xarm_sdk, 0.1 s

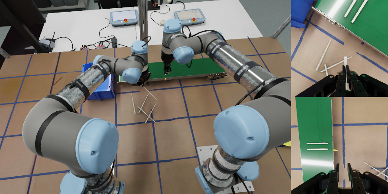R 564 -113 212, 0 -1 -100, -100 0 0, 22. L 515 39 150, 0 1 -100, 56 -83 0, 5. Camera 9 54 946, 46 -3 -89, -10 -100 -2
right.set_servo_cartesian([563.8, -112.7, 212.5, -179.7, -0.4, -89.9])
right.set_gripper_position(213)
left.set_servo_cartesian([515.4, 39.1, 150.0, -179.8, -0.4, 34.3])
left.set_gripper_position(50)

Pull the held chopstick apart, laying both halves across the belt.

right.set_servo_cartesian([563.9, -112.7, 212.6, -179.7, -0.5, -89.8])
right.set_gripper_position(212)
left.set_servo_cartesian([530.7, 22.8, 163.0, -179.8, 0.1, 51.9])
left.set_gripper_position(0)
